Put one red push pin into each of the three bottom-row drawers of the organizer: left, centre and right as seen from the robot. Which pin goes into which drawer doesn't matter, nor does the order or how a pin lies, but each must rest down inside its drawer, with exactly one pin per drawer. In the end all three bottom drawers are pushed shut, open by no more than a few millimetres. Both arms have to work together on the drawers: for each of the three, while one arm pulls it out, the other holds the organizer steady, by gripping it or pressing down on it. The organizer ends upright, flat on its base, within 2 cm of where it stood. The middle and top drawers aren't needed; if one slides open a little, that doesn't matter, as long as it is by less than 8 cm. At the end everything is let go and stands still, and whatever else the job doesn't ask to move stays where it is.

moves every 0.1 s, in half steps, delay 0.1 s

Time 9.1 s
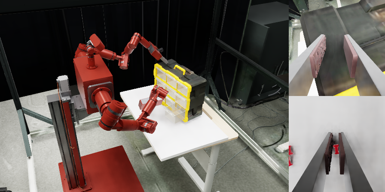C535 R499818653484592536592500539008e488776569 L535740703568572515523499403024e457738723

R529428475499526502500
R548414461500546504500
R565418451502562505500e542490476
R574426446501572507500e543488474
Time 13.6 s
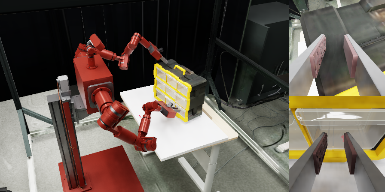C535 R555803641575544549555500416023e489792539 L535740703568572515522499403024e458739722

hold
hold
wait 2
R479498487498500499500
R457498474497500497500
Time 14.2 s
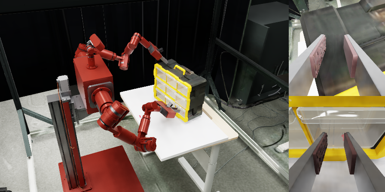C535 R554803640575544549555500416023e488793539 L535740703568572515522499403024e458739722

R443496486477492478500
R438492499456484459500
R444482523441478442500
R455480538432476434500
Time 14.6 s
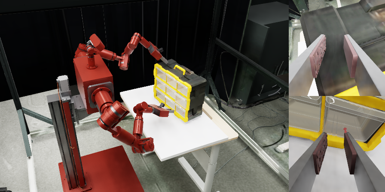C535 R542802638580538546558468425023e485794539 L535740703568572515522499403024e458739722

R460478546431474431500
R464478548431474429500e488496530
R465478549433474430500e482502523
R464484548432476434500
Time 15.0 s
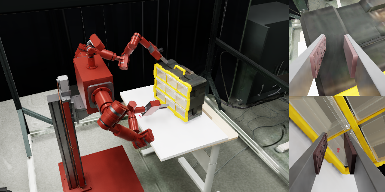C535 R534798647586518547536413467023e485792546 L535740703568572515522499403024e458739722

R474488537447482449500
R481492527466486462500e472514495
R491496511483492483500e479512494
hold
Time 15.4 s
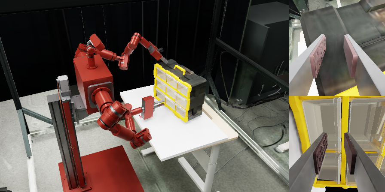C535 R529796654584506554505400503023e481793547 L535740703568572515522499403024e458739722

hold
hold
hold
R524500516
R549500533
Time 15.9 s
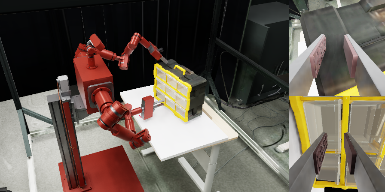C535 R531796655584506555504400504023e481793548 L535740703568572515522499403024e458739722

R555498535e499490523
R547498532e487496521
R526502517500500500477
R506498507500500500477
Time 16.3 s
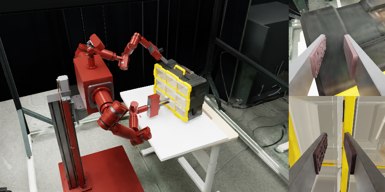C535 R540796661584506555504400504017e481792551 L535740703568572515522499403024e458739722

R502500501500500500490e481508499
R500500500500500500490e481508499
R498500499500500500490
hold
